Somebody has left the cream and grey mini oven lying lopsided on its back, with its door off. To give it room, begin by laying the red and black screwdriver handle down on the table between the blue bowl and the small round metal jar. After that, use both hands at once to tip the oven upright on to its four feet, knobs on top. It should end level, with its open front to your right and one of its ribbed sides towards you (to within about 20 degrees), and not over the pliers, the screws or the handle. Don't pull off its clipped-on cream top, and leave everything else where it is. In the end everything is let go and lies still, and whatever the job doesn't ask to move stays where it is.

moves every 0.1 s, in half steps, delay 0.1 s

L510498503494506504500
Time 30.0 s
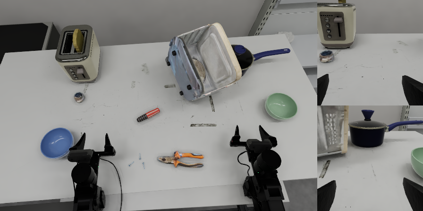C562 R593695328507517598600494494088 L434688317496510599600499504088

L520498506487510507500
L533490511481520513494
L541482513479524516494
L547484518477528516492
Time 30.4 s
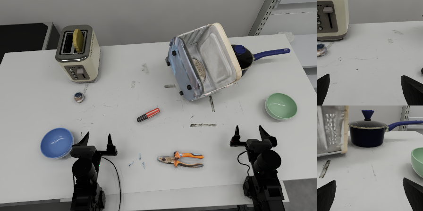C562 R593695328507517598600494494088 L439690319504525597600504495083

L547488520475530516495
L546490522475530516494
L546492524475530516500
L546494526477530516493
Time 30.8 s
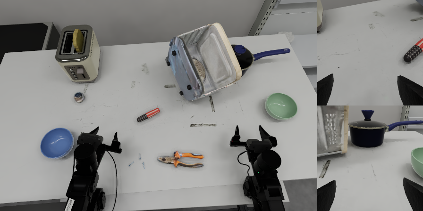C562 R593695328507517598600494494088 L447690323518544588596510475075

L548494528477530516495
L548496530477532516493
L548496530477532516495
L550498530475532516494
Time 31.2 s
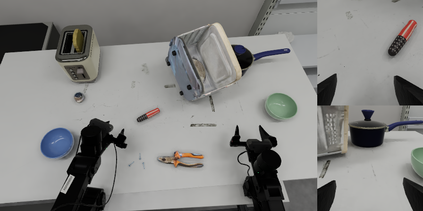C562 R593695328507517598600494494088 L455692329527562574589513456067

L550500532475532514500
L550504532475532514500
L550506530475532514500
L552508530475534514500
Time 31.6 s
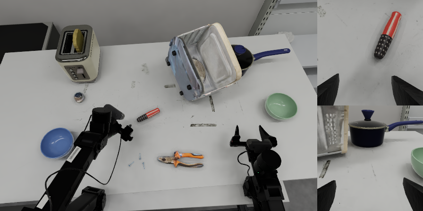C562 R593695328507517598600494494088 L464693335533576556578512438063

L552510532475534514500
L548512528477532512500
L542512521479528510500
L537508517481524509500
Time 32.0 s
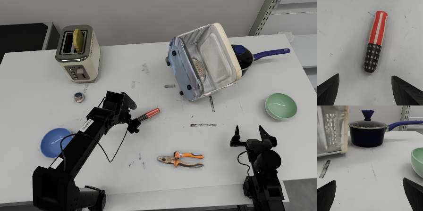C562 R593695328507517598600494494088 L472696342534587536564507424063

L523502510490514503500
L519500508492512501500
L521502510492512501500
L523502510492514501500
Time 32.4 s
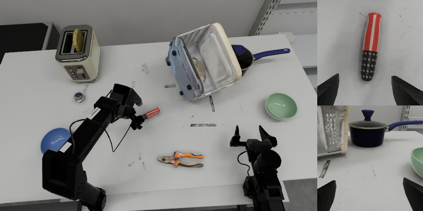C562 R593695328507517598600494494088 L475698344533590528558504419063

L521502508492512501500
L519500508494512502500
L519502508494512502500
L519502508494512502500
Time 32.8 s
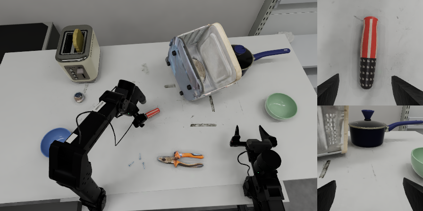C562 R593695328507517598600494494088 L477699345533592523553502416063

L518500505494508500500
L512498501496506498500
L508496501
L508496501
